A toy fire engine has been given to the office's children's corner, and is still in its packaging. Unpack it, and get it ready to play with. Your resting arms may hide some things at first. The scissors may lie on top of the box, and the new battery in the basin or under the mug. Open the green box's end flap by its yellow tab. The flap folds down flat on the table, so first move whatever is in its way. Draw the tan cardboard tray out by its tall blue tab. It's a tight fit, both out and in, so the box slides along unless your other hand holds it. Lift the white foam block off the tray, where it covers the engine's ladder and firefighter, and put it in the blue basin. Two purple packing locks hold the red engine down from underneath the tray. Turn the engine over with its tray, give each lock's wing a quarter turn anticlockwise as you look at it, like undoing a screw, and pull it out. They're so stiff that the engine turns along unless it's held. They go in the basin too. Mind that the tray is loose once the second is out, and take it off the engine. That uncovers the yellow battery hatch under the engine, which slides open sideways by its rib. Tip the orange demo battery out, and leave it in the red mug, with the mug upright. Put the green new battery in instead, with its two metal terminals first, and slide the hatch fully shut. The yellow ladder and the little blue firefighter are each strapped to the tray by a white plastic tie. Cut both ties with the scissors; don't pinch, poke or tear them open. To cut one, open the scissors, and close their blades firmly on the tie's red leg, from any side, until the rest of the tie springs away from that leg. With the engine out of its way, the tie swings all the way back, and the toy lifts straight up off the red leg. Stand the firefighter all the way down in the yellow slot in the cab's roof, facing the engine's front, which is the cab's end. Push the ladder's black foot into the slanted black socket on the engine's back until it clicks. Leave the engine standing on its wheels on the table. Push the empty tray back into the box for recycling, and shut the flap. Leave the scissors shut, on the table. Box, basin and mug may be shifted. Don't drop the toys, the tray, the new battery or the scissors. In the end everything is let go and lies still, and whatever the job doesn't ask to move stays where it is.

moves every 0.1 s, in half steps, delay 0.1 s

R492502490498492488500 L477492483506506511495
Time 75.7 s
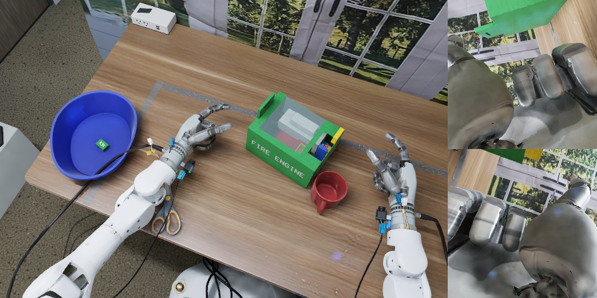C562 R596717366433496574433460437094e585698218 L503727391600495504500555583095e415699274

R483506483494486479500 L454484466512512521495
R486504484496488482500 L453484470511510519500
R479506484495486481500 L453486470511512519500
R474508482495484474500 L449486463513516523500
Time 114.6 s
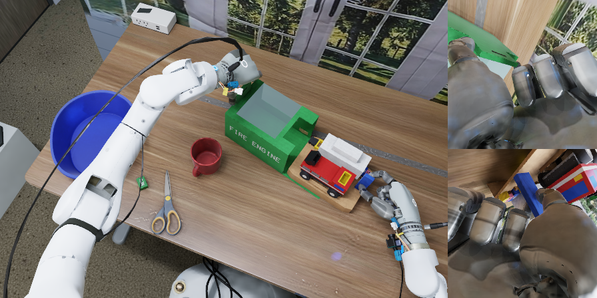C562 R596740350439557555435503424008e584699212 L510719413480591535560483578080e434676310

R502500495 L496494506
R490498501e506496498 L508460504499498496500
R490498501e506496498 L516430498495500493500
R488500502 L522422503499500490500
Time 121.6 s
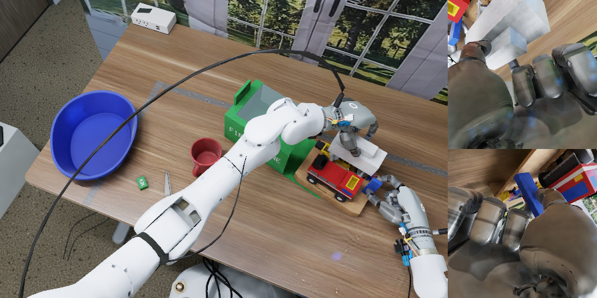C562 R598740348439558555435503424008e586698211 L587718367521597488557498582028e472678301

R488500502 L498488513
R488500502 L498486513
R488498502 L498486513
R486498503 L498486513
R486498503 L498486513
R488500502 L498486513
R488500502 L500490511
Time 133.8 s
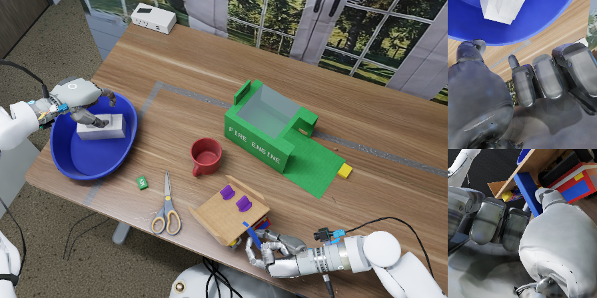C562 R518728310431509572572497569008e610670225 L422722395514597518527479594038e392676282

R530554466496500495495 L566494466519534512500
R529558468496500495495 L570496464519534512500e486492484
R528560471494502496495e501496502 L569496462519532510500e484490485
R519546481494502496495e504488511 L543504472512520509500
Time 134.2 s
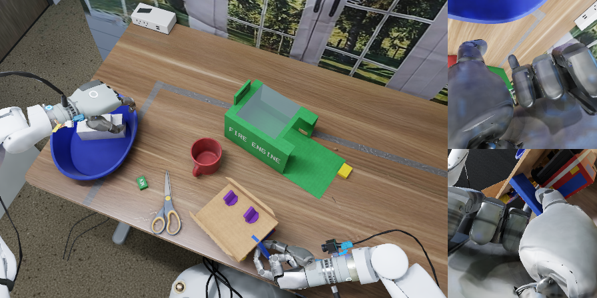C562 R523735305431509572572497569008e610669224 L435720389511595529550469581038e391676281

R516544479494500496495 L545508471509520507495
R517544481 L556502467514528510495
R514540485 L551498471513522506500e489488493
R509542484 L549498470510522505500e485484493
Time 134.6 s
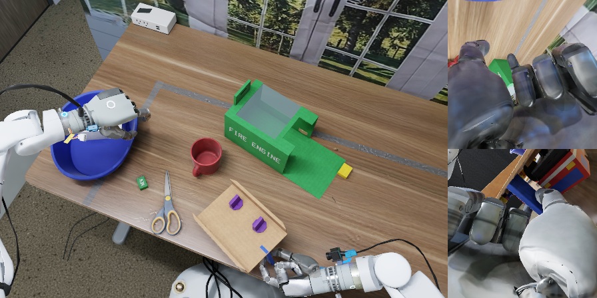C562 R527741303431511572572497569008e610668225 L444720384512593536563465570032e389675279

R509548484e493504522 L555506463512526510500
R507542485e496498525 L548506468509522507500
R506526487 L550500467510522505500
R502512493 L556500465513526508500
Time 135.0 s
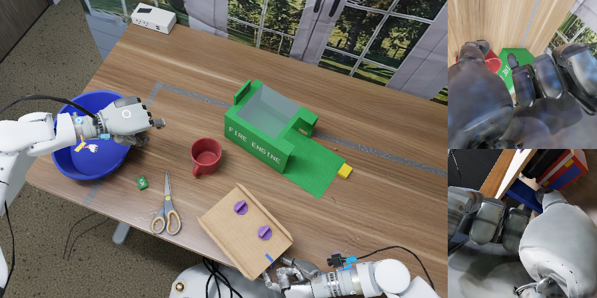C562 R528747301432511572572497569007e610669227 L453721378512590541574464557032e388673279

R499508496 L545498471508520506500e490482501
R499508496e500490519 L541498472506518504495e489478504
R499508496e502486523 L546500469511522507495
R499508496 L559502458512528509500
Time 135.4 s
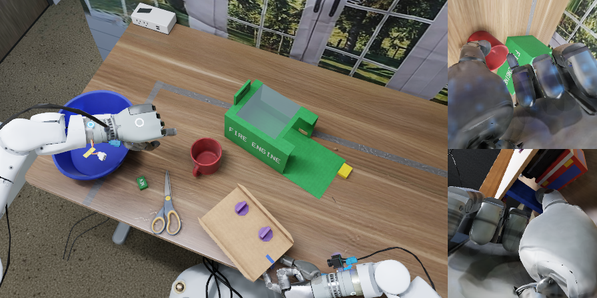C562 R528747301432511572572497569007e610668228 L462721372515588545583464542026e387671280

R499508496 L559496462511528507500
R499506496 L557492465511526507500
R499506496 L555494463511526507500
R499506496e500490519 L556492461509528507500e500478519
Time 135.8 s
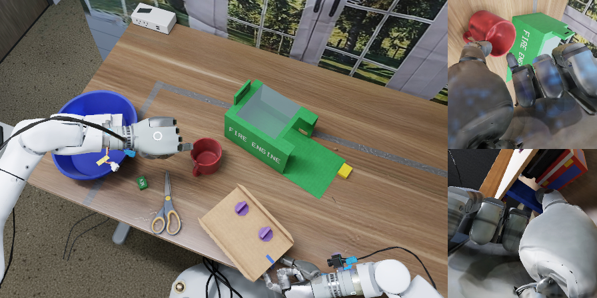C562 R528747301432512572572497569007e610666230 L472720365519585549591466524026e388670282

R499506496e500488523 L554494461509528507500e502476523
R499508496 L553494464511528507500
R499508496 L554494461509528507500
R499506496 L555492459509528507500
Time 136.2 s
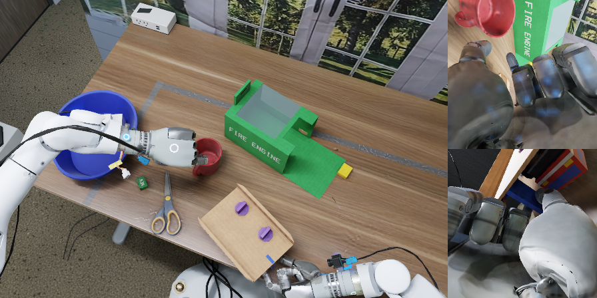C562 R528747301432512572572497569007e610665232 L481720358523584550596471504026e389667287

R499506496 L555490459508528506500
R499506496e498492518 L555492457508530506500e516484533
R497506497e499490520 L555492459509530507500e518480538
R499506496 L552494460510532509500
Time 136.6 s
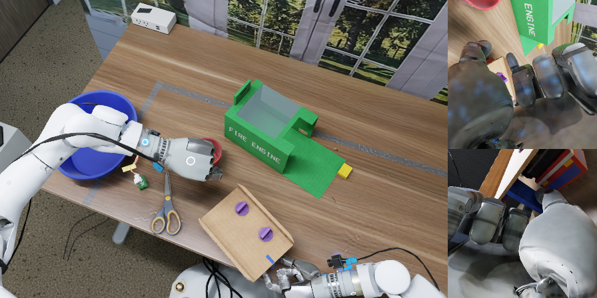C562 R528747301432512572572497569007e610664233 L491719350528582550596477484026e393666293

R499506496 L552494456508534510500
R499506496 L556494454508534510500
R499506496 L556494454510536509500e536480547
R499506498e498494518 L552500456510538509500e537472549
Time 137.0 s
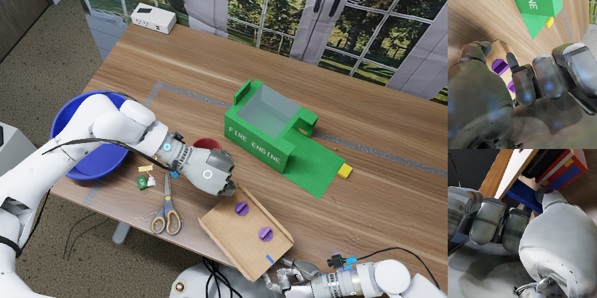C562 R528747301432512572572497569007e610663235 L501719342533582547591486461026e399664301

R499506498e497492520 L545506460510538509500
R501506496 L532502471505524507500
R501504497 L528506473505522507500
R499504498 L526512478506524506500e526472531
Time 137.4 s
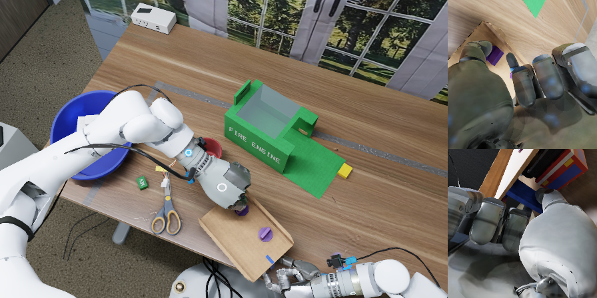C562 R528747301431512572572497569007e610662236 L506720337536582545582494444026e405660308

R499504498 L528512471505526507500e524466532
L514506485504514505500
Re497494514 L510508492503510503500
Re497492516 L511512494503512503500
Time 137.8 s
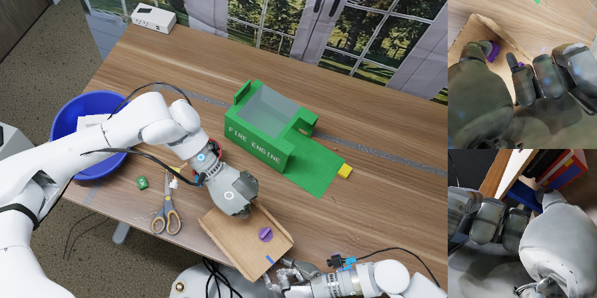C562 R528747301432512572572497569007e610661237 L509723334538582542575499434026e409656312

R501502497 L514512491503514503500e514476516
L512510492503512501500e511470517
L507512495503510503500
L504514494503510503500
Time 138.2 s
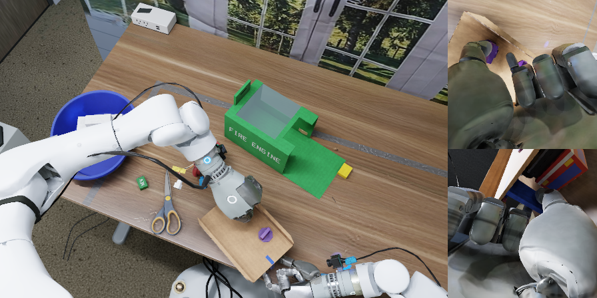C562 R528747301431512572572497569007e610660238 L511725333540582541569502428026e412653315

L510510492503510501500
L509504495e508484510
Re497498510 L506500498e505484507
Re497498510
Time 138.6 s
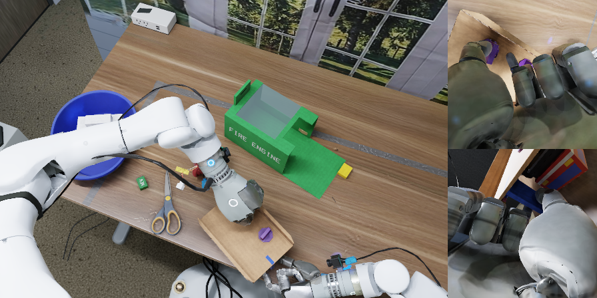C562 R528747301432512572572497569007e610660238 L512726331541582539566503425026e413651316

hold
hold
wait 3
L494504494498496501500
L485508488496494501500
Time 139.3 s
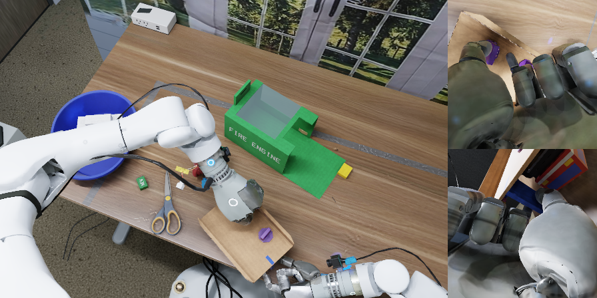C562 R528747301431512572572497569007e610660239 L512726332541582540567503426026e413651316

L485518488
L494522489
L500522494e498496501
L501520496e499492503
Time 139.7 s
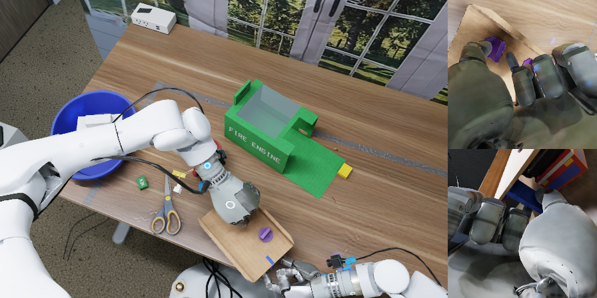C562 R528747301431512572572497569007e610660239 L510730330540583539568502427026e411651315

L497516499
L498508501500500500475
Re497498510 L500504500500500500475
Re497498510
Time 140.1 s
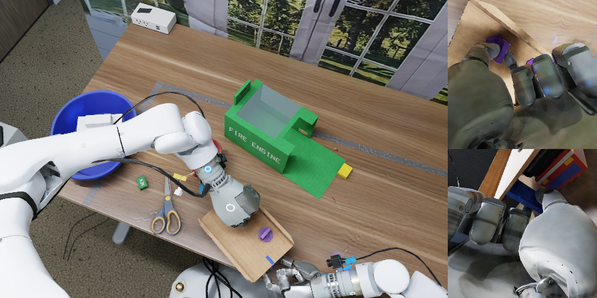C562 R528747301432512572572497569007e610660239 L510732330540583539568502427006e412651315

hold
hold
L498502501499482498497
R499500498 L500502500499466498497
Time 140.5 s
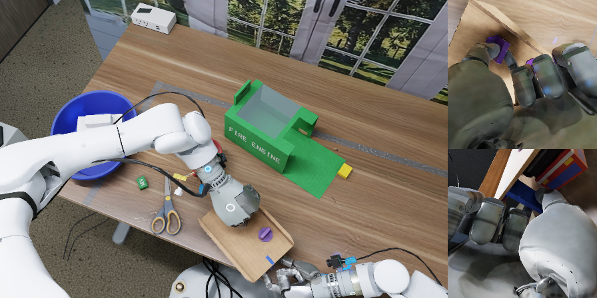C562 R528747301432512572572497569007e610659240 L510732330538583541572501431006e410652314

R497500499 L497502499497462499497
L497502497497464497497
R497500497 L497502497497464497497
R497502497 L497502497497462499497
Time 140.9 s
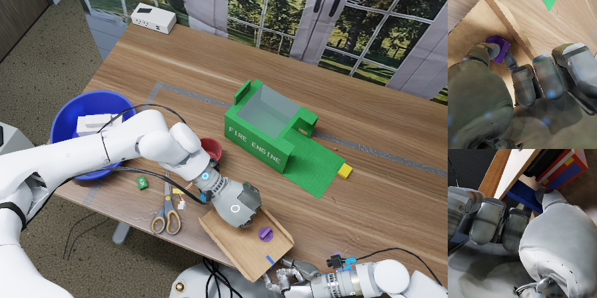C562 R528747301432512572572497569007e610659240 L510732330527583548588498453006e404654309

R497500497 L499502498497462499497
R497500497 L499502498499462496497
R497500497 L497502499499462496497
R496500495 L499502496497462497497
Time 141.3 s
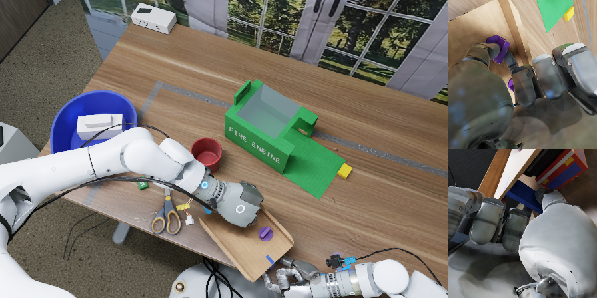C562 R528747301432512572572497569007e610659240 L510732330515584552598495480006e398655304

R496500495e497498510 L499502496497462497497
R496500495e497496510 L499502496497462497497
R496502495 L499502496497462499497
R496500495 L501502496497462499497
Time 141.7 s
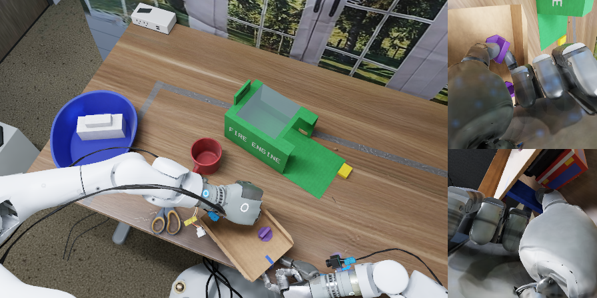C562 R527747301432512572572497569007e610658241 L510732331501585552599494508006e393656299

R496500495 L500502494497464497497
R495500493 L500502494497462497497
R494500494 L500502494497462497497
R494500494 L500500494497462497497
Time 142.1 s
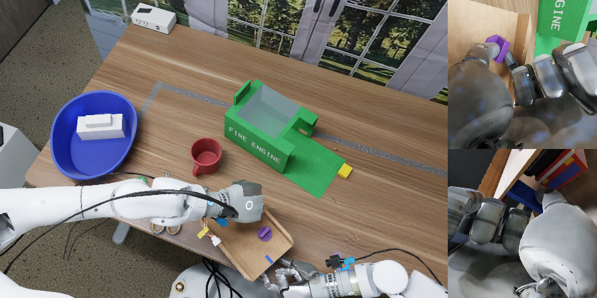C562 R527747301432512572573497569007e610658241 L510732331488586549593492536006e392660296

R495500493 L502500493497462497497
R495502493 L502500493494462496497e515552482
R497502492 L504500494494462496497e519558482
R497502492 L502502495496460495497
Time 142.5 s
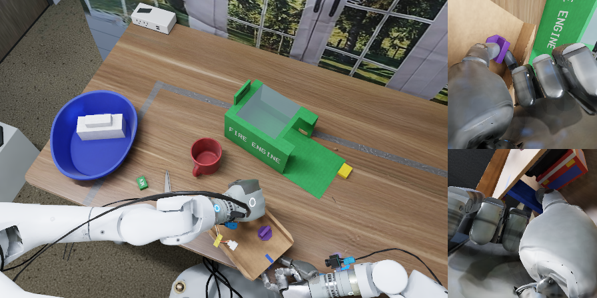C562 R527747301432512572573497569007e610658241 L510732331477587543580492560006e395668294

R497502492 L504502494496460495497
R497504492 L504502492494460496497
R497504491 L504500492494478496497
R497504491 L504502494497494497497
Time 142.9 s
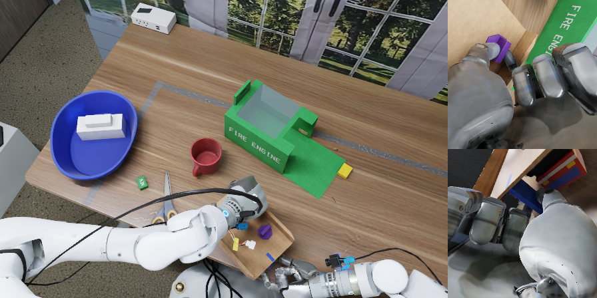C562 R527747301432512572573497569008e610658241 L510732331469589535563492577006e401678292

R497504491 L503502497
R495504491 L503502497
R495504491 L503502497
R497504491 L503502497
R497504491
R495502491
R495502491
R497504491
R497502491
R495502491
R495502491
R497502492 L502498499
R500502494 L502494499
R502502495 L502486499
R503502497 L502478499
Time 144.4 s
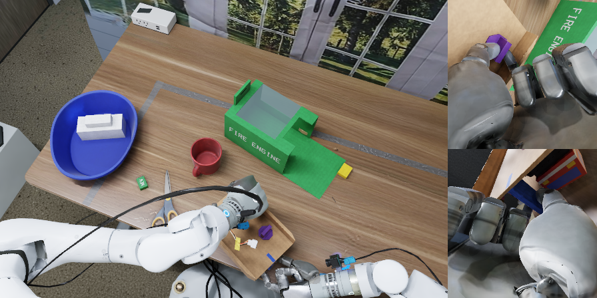C562 R527747301432512572572497569008e610658241 L510731330469589533562492578006e401678292

R504504499 L500468500
R504504501 L503458503
R504504501 L504456505
L501462504
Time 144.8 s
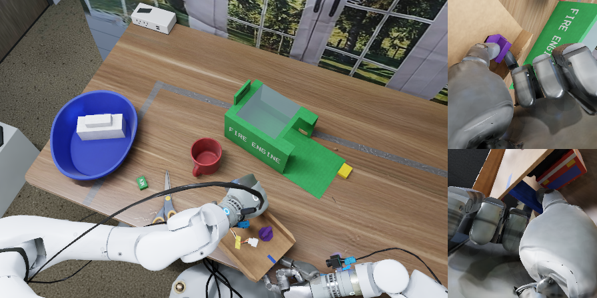C562 R528748301431512571572497570008e610658241 L510726330469589533562493578006e402677293

L501470502
L501474504
L501476502
L501476502
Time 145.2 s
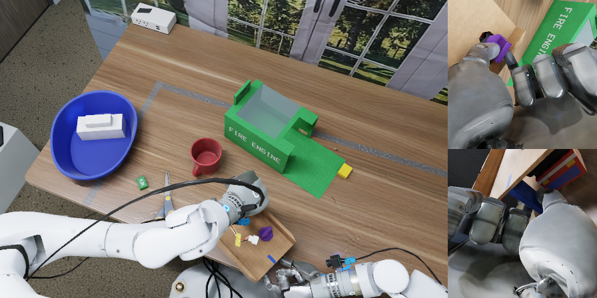C562 R528748301431512572572497570008e610658241 L510723330469589533562493578006e402676295

L501476502
L501478502e498482513
L501484502e498484511
L501490502
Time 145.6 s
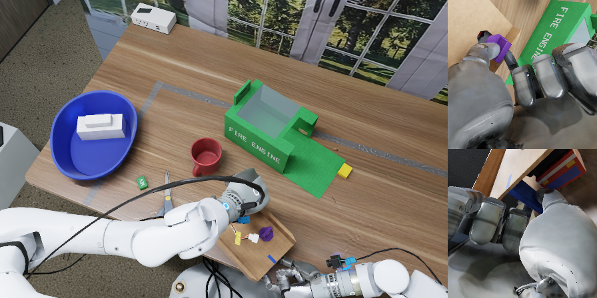C562 R528748301431512572572497569008e610658241 L510720330469589533562492578006e402674296

L500494500
L500494500
L500496500
L500496500
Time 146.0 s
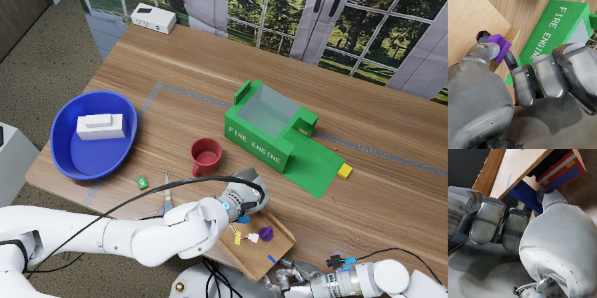C562 R528748301431513572572497569008e610658241 L510720330469589533562492578006e400671296

L502496499
L502496499
L502496499
L502494499
L502494499
L502496499
L502496499
L479488518
L458480536499500496497
L443472554
L462476541
L462478537504500499497
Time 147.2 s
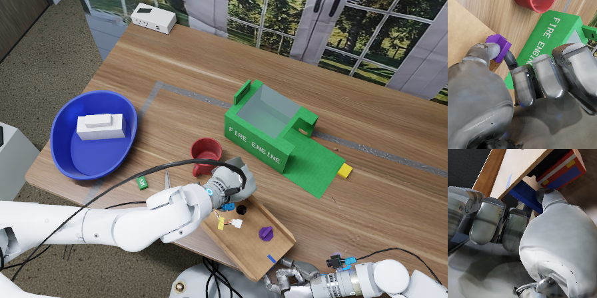C562 R528748301431513572572497569008e610658241 L501717338471590532562492578006e392661294

L455478540501500496497
L440476553
L462482535
L460484536502498499497
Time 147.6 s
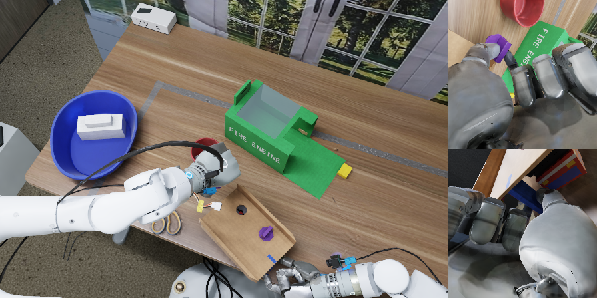C562 R528748301431513572572497569008e610658241 L493714345472591532561491579006e384650290

L452484538
L439482554502498499497e474470456
L441486549499498498497
L436486546499498496497
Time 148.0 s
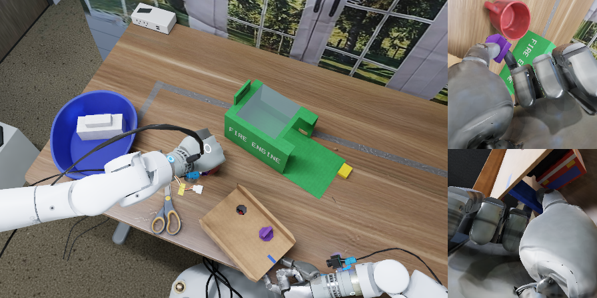C562 R528748301431513572572497569008e610658241 L485712351475592531561491578006e380645284

L433488545e481524447
L426488548499498496497e482548445
L420486550498496494497
L438492539499494496497
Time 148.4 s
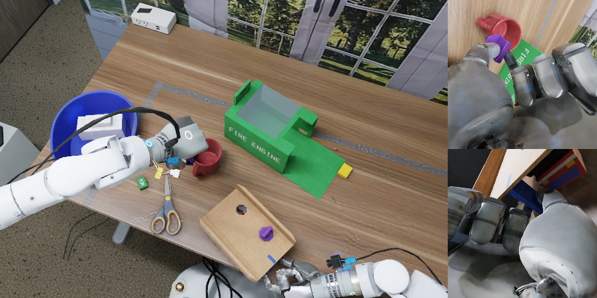C562 R528748301431513572572497569008e610658241 L473710359477593529561490579006e378651277

L448494532499496496497e499548475
L443494531498498494497e502554476
L457492528
L455488529501498497497
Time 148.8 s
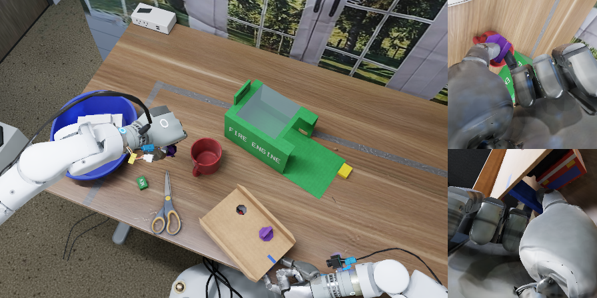C562 R528748301431513572572497569008e610658241 L463709365479594528558489580006e377658271

L446496526499500496497
L434500528498498494497e503528486
L432502524498498494497e503530486
L438500522500498494497
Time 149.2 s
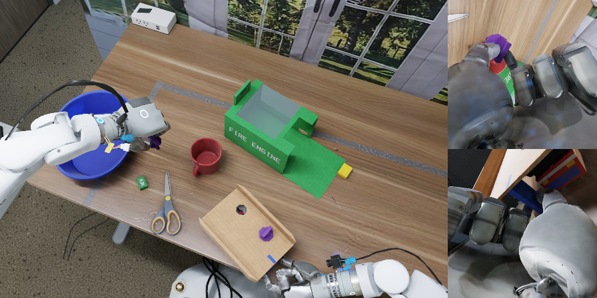C562 R528748301431513572572497569008e610658241 L452710368483595526559489580006e377661269

L438496522500496494497
L437504514498498494497
L435510508498498494497
L435514508498498494497
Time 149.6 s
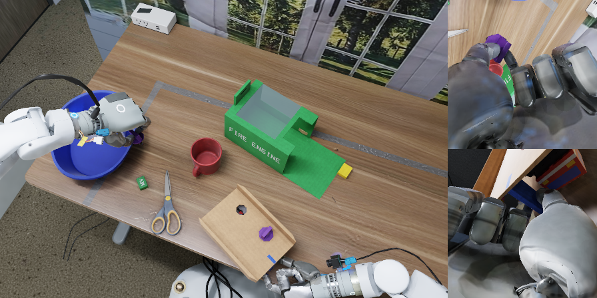C562 R528748301431513572572497569008e610658241 L441710372487596525558487581006e377662268

L437518508499500496497
L439524509499500496497
L441528508
L446532511501500497497
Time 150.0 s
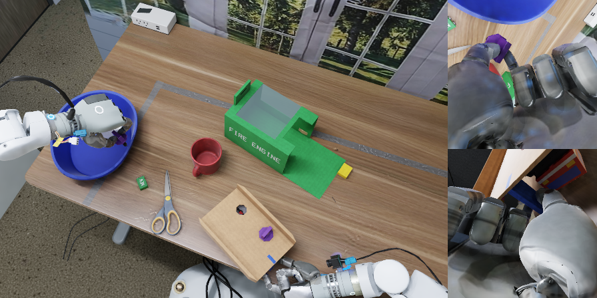C562 R528748301431513572572497569008e610658241 L429715373489596525557486581006e377663268

L451534511
L455538510499502498497
L457540511
L462544512
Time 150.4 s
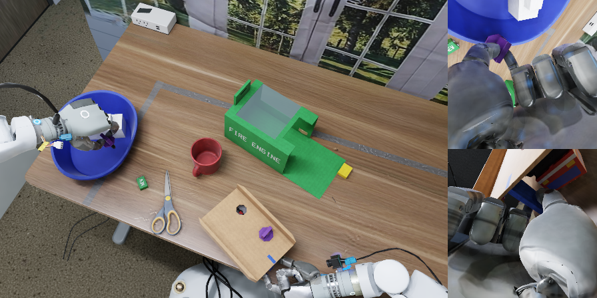C562 R528748301431513572572497569008e610658241 L420723375491596525558484580006e379663270

L464544513499500498497
L465546510
L466546512
L481528507
